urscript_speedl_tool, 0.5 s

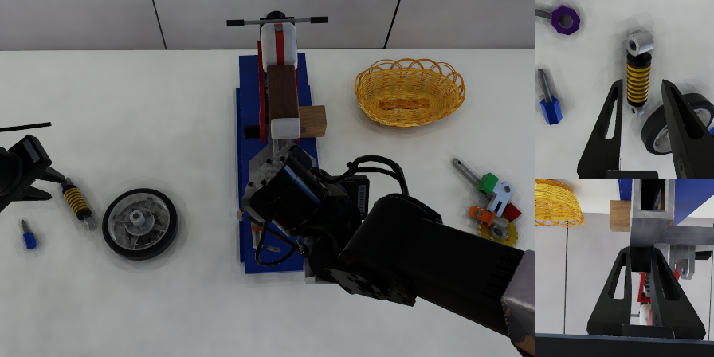R 57 547 278, -4 66 75, -100 0 -5, 16. L -315 631 303, 30 93 23, 75 -37 55, 32. Camera 684, 0 89 45, 100 0 0

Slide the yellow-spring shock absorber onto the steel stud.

speedl(in_tool([0.000, 0.000, 0.000, 0.00, 0.00, 0.00]), a=5) # right
rq_move(255) # right
speedl(in_tool([-0.001, -0.005, 0.038, -0.02, 0.00, 0.00]), a=5) # left
rq_move(170) # left
